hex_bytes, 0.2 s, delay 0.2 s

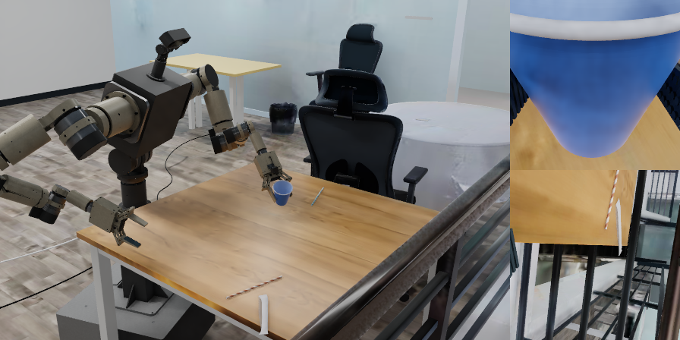R -349 765 1501, 88 36 -31, 34 -93 -12, 76. L 104 784 1854, 38 71 -59, -90 15 -40, 59. Camera 869, 0 34 94, 100 0 0

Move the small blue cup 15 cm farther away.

8008008008008008000008427A48E6815A307093E0
